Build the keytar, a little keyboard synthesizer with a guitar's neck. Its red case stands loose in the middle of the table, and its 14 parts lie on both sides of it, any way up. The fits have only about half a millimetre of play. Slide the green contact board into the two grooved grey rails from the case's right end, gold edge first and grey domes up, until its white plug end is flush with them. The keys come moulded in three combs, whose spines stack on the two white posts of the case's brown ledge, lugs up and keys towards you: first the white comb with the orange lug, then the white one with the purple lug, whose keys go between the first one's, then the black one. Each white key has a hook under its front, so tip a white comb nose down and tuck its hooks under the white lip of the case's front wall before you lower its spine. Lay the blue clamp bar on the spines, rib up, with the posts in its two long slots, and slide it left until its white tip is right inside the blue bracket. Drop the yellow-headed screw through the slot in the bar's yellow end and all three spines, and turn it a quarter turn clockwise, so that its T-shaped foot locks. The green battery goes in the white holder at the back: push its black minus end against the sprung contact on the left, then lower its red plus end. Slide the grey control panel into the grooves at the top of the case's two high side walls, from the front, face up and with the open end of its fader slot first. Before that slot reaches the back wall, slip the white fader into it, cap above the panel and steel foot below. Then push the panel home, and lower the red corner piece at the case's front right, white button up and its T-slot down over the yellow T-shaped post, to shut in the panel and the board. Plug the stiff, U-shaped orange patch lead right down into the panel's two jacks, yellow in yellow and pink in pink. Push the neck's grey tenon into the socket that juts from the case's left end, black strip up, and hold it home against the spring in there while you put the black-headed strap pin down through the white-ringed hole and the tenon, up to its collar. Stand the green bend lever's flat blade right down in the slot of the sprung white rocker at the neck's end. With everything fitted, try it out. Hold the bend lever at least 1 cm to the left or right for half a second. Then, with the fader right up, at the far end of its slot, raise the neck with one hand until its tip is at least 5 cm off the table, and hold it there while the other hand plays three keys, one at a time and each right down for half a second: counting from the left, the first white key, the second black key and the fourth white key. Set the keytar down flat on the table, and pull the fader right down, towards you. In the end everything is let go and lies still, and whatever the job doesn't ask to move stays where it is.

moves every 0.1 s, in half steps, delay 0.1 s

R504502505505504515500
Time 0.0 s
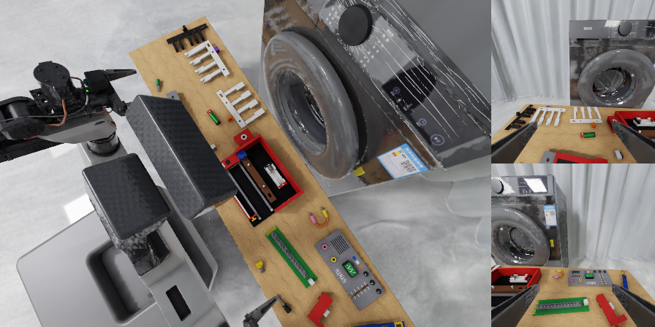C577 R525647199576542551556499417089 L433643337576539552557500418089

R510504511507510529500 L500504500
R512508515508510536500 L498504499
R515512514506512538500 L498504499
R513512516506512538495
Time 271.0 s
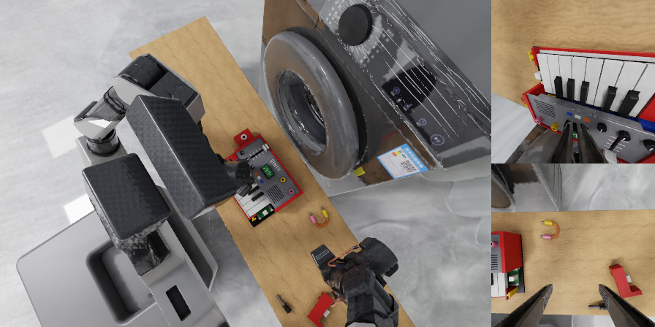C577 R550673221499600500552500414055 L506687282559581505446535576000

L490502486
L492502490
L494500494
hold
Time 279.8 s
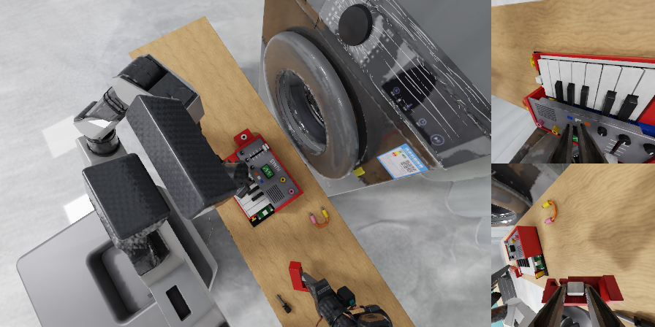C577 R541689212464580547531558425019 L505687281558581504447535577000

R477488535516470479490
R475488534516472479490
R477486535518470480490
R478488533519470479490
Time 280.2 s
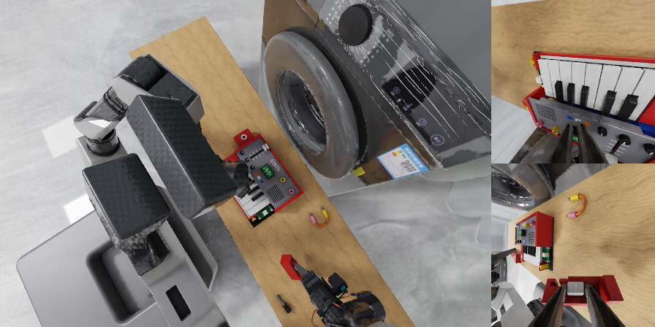C577 R536687218465580549554560441019 L505687281558581504447535577000

R477488535519470479490
R475488534518470480490
R477488535518470480490
R477488535518472480490
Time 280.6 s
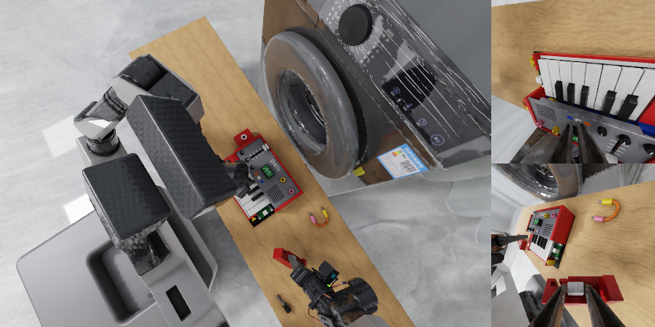C577 R533686224465578551570558459019 L505687281558581504447535577000

R475488534518470480490
R476488532518470480490
R478488533518470480490
R476488532518470480490
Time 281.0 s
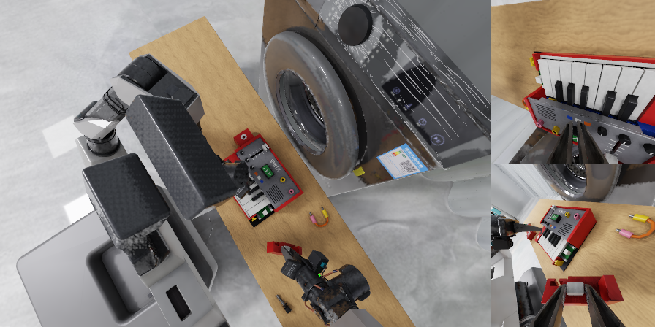C577 R528683232465576554585550485019 L505687281558581504447535577000

R475488534518470480490
R475488534518470480490
R477488535519470479490
R478490533519472479490
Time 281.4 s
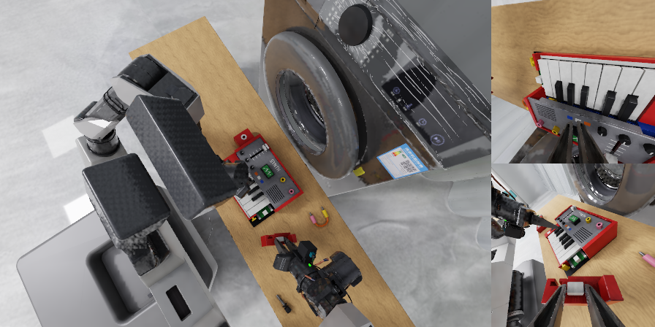C577 R524682237464575555592540506019 L505687281558581504447535577000

R476490532518472480490
R475488534518470480490
R477488535518470480490
R477488535519470482490
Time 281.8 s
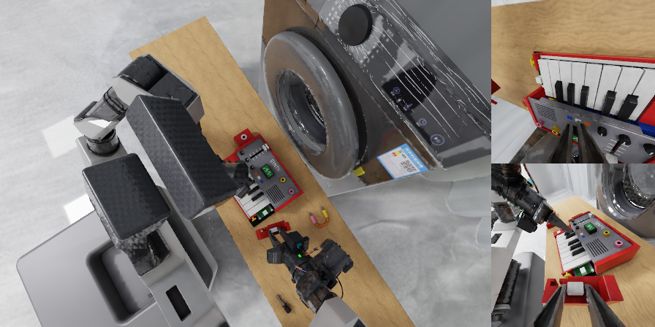C577 R518680244462573557592523532019 L505687281558581504447535577000

R486492522512482489490
R490492520509486489490
R489494521510482488490
R487492523513482487490
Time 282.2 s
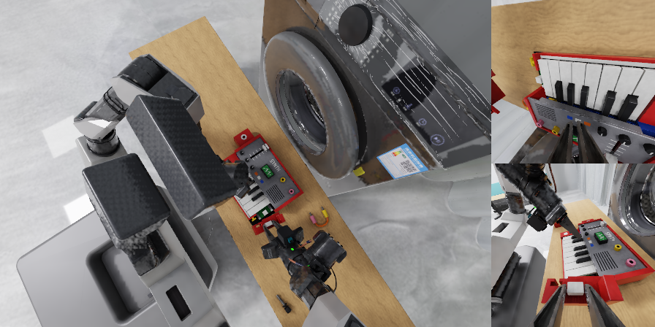C577 R516679248461572557589513544019 L505687281558581504447535577000

R495494516507490493490
R495502511504492493490
R495506511506492494490
R492508512506490494490
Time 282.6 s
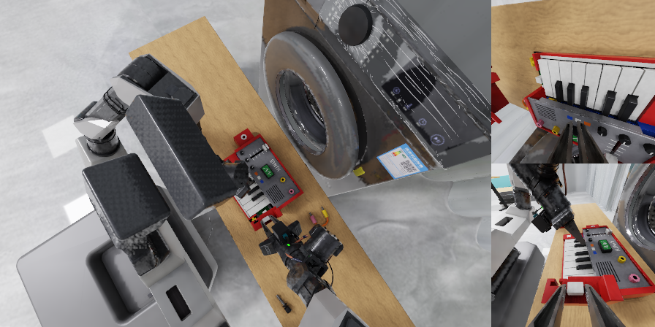C577 R514678251461571558586505551019 L505687281558581504447535577000

R492510509506490494490
R493510510504492493490
R494508506503494495490
R495502504
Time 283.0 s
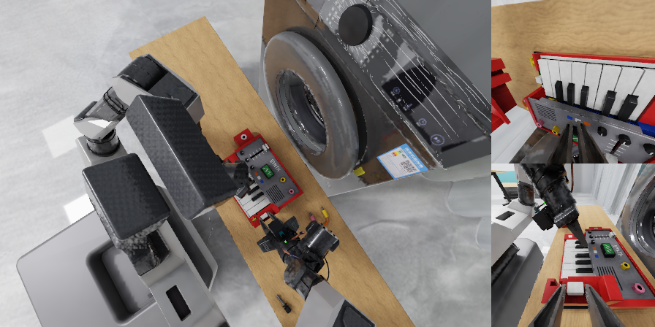C577 R513680253460571558582499557019 L505687281558581504447535577000

hold
hold
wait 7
R499512494499502502490
R498524492
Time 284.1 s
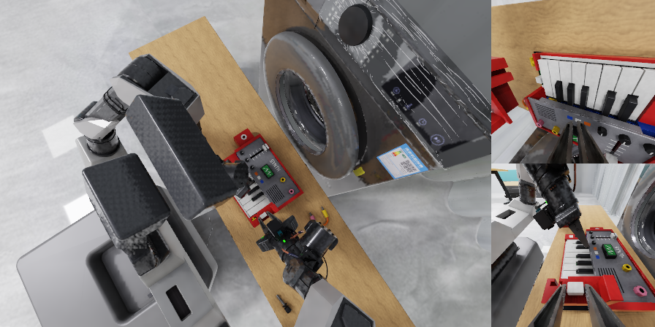C577 R513681254461570559582498557019 L505687281558581504447535577000

R497530491
R497528493
R499522497
R499520497
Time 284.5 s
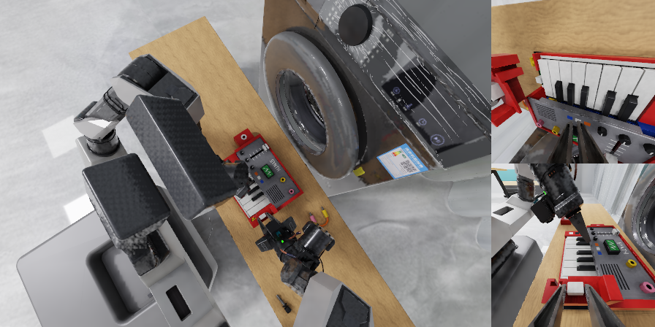C577 R512685253460571558582499557019 L505687281558581504447535577000

R503516499
R503514499
R504512501
R504512501
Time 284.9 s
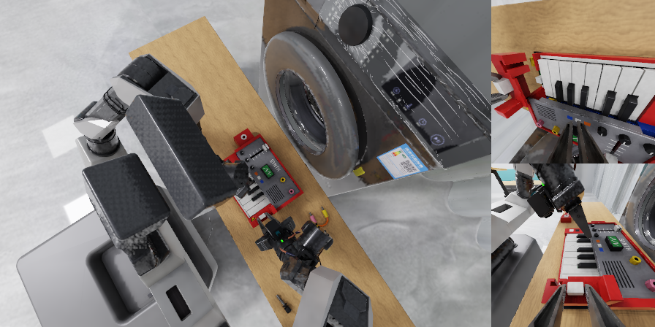C577 R512688253460571558582500557019 L505687281558581504447535577000

R504510501
R503508499
R503508499
R504508498
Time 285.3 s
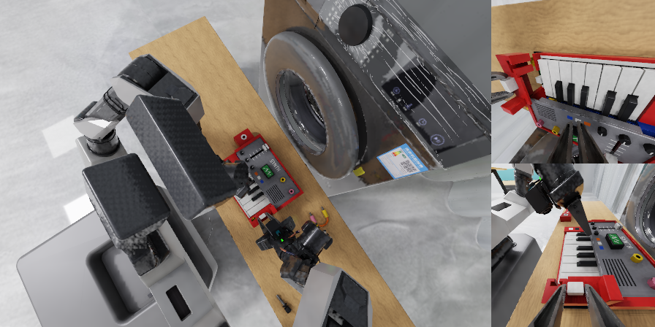C577 R513689253460571558582500557019 L505687281558581504447535577000

R502506497
hold
hold
hold
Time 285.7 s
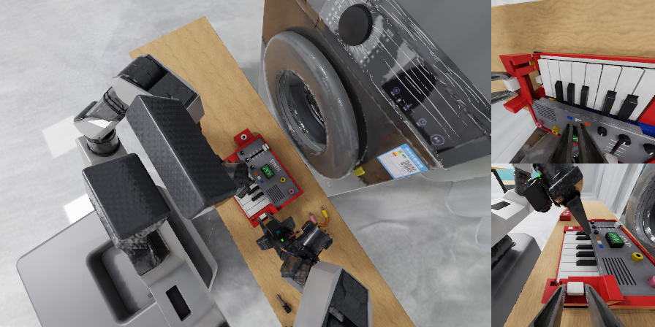C577 R513690253460571558582500557019 L505687281558581504447535577000

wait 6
R500502500
R500504500
R500506500
R500508500
R500508500
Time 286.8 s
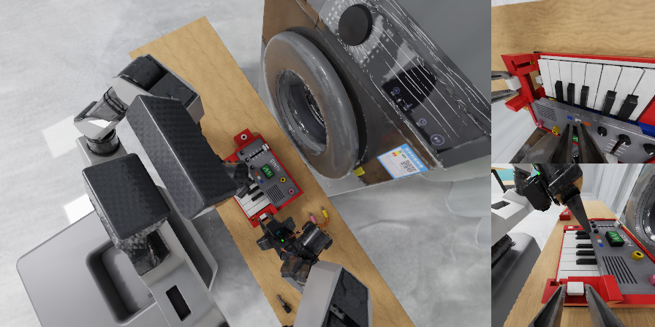C577 R513691253460571558582500557019 L505687281558581504447535577000

R498506499
hold
hold
hold
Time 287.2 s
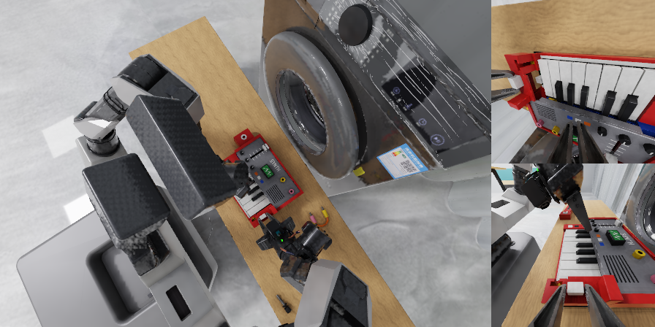C577 R513692253460571558582500557019 L505687281558581504447535577000

R500508500
R500514500
R500520500
R500520500
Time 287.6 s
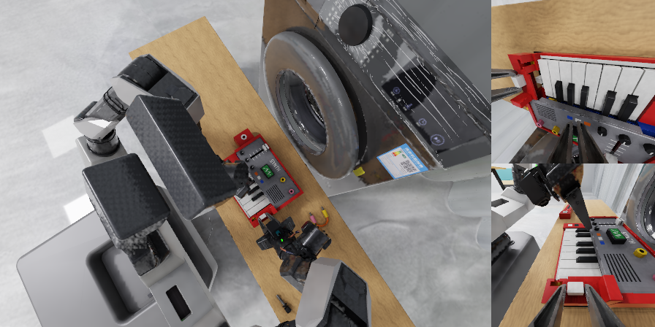C577 R513694253460571558582500557019 L505687281558581504447535577000

R501514498
R501512498
R500514500
R500514500
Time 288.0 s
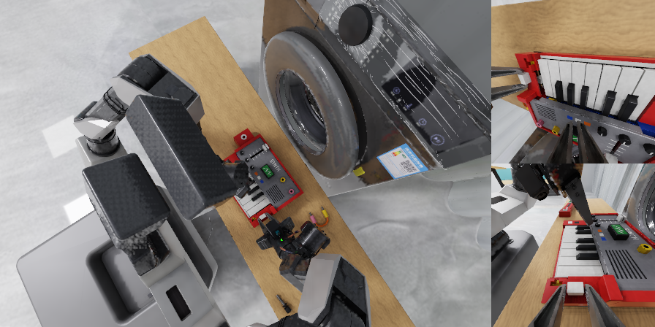C577 R513696253460571558582500557019 L505687281558581504447535577000

R500512500
R500510500
R500506500
hold
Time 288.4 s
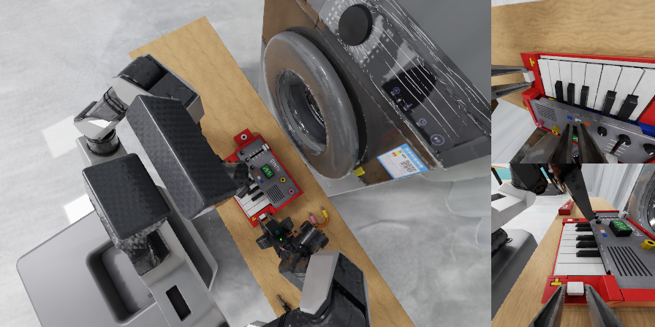C577 R513698253460571558582500557019 L505687281558581504447535577000

hold
hold
R500502500498500499514
R500502500498500499513
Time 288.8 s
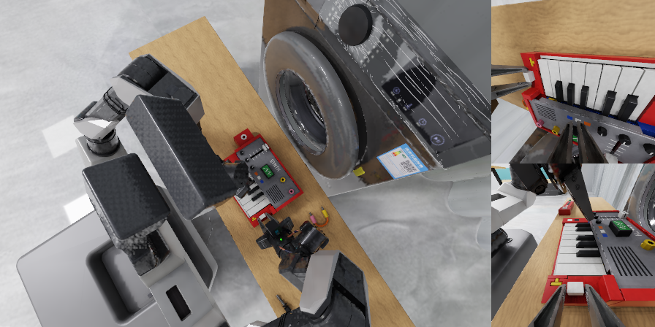C577 R513698253460571558582500557021 L505687281558581504447535577000

R500502500498500499509
hold
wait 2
R502496497
R506492494
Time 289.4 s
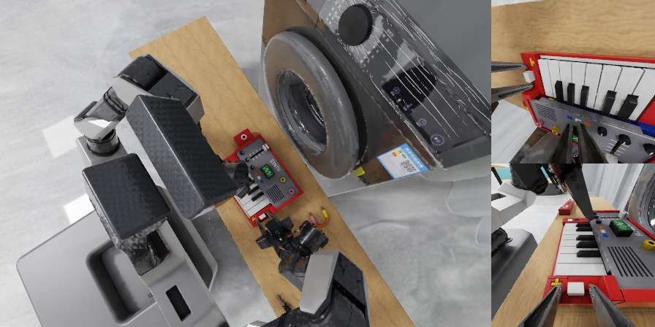C577 R513698253460571558582500557030 L505687281558581504447535577000

R509486489
R512480486
R520464480
R526452471
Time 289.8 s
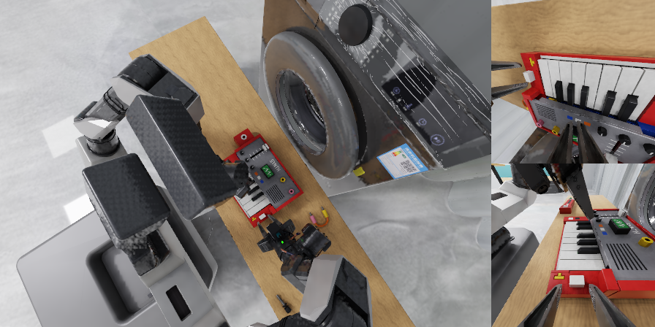C577 R515696249460572556582501557030 L505687281558581504447535577000

R523462484
R513480499
R502492504
R499494502
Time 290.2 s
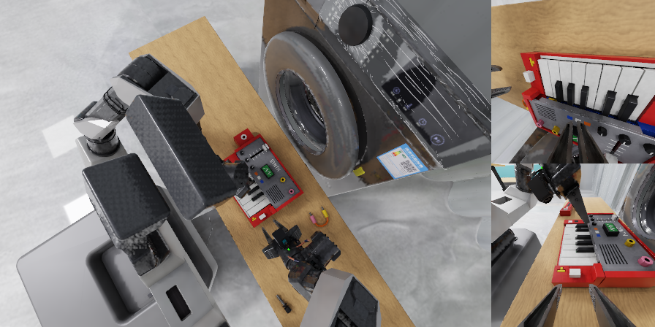C577 R518692247461572557582500557030 L505687281558581504447535577000

R499494502
R499494502
R499496502
hold
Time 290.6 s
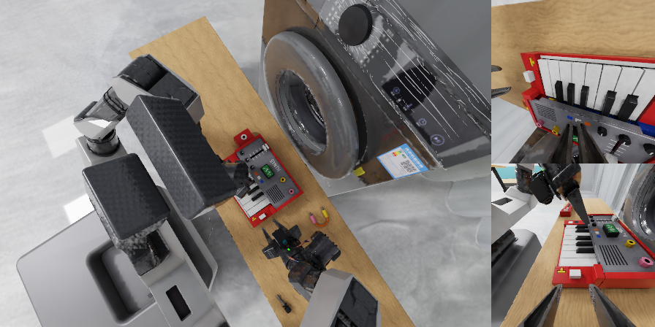C577 R517692247461572558582500557030 L505687281558581504447535577000

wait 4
R529498493505502503500
R559498486508504505500
R574502486505510503500
R573510488505510503537
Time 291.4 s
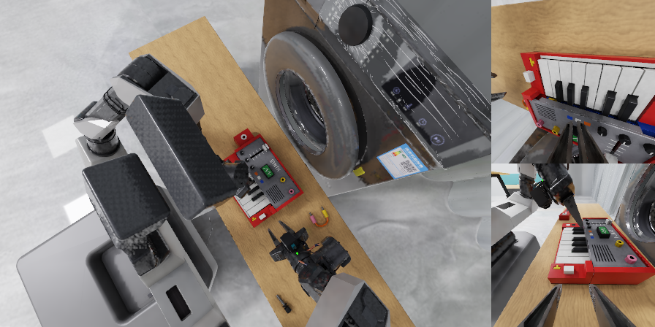C577 R525690245460567562583499555030 L505687281558581504447535577000

R573516490508508505537
R578520491507508504523
R578522491506508506513
R578520491507508507508
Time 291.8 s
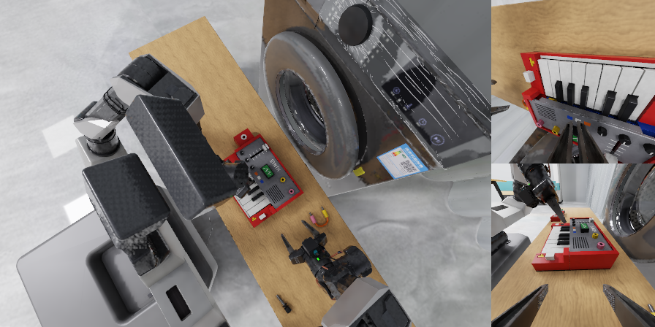C577 R537692244460563567585498553068 L505687281558581504447535577000

R578522491507508507505
R576522490507508507500
R571522489507508504500
R561520490505508503500
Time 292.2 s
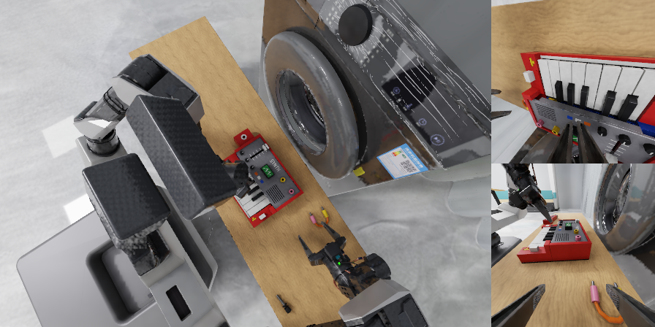C577 R554695243461556573588498548074 L505687281558581504447535577000

R548518493504506505500
R537516498504504505500
R529518503
R523518505503502502500
